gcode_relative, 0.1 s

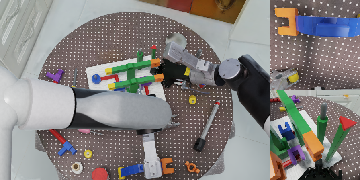R 538 -38 25, 22 80 -56, 97 -25 2, 0. L 401 1 33, 24 7 -97, -26 97 1, 16. Camera 123 -6 1075, 32 2 -95, 6 -100 0

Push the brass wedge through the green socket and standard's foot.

T2 G91 G1 X3.2 Y1.0 Z0.1 A0.1 B-0.1 C-0.1 S0.0
